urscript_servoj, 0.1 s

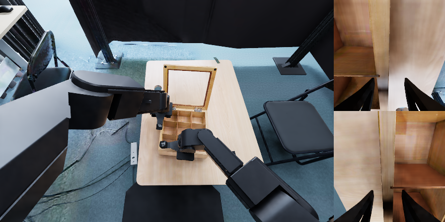R joints -10 6 36 -72 5 51 68, 392 -39 59, 0 4 -100, 100 -7 0, 44. L joints 54 -3 -113 42 -65 -33 32, 580 62 61, 9 -1 -100, 6 100 0, 45. Torso joints 40. Base. Camera 219 27 735, 50 1 -87, 1 -100 -1
servoj([-0.1739, 0.0999, 0.6272, -1.2653, 0.0892, 0.8980, 1.1840]) # right
rq_move(142) # right
servoj([0.9467, -0.0448, -1.9736, 0.7293, -1.1289, -0.5804, 0.5593]) # left
rq_move(140) # left
set_torso([0.040])
set_base([0.000, 0.000, 0.0000])

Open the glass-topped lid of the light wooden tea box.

servoj([-0.1739, 0.0999, 0.6097, -1.3149, 0.0361, 0.9224, 1.2580]) # right
rq_move(137) # right
servoj([0.9697, -0.0675, -1.9736, 0.8043, -1.1253, -0.6347, 0.5552]) # left
rq_move(137) # left
